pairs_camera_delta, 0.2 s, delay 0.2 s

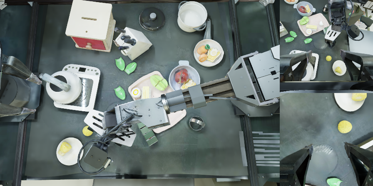R -118 134 599, -37 39 84, -85 -52 -13, 58. L -235 6 391, 67 28 69, 0 92 -38, 59. Camera 708, 1 -20 -98

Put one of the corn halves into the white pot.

R: position x=-20 y=-18 z=+2 rotation rx=-13.7 ry=-10.4 rz=+9.6 grip=+1 | L: position x=+0 y=+0 z=+0
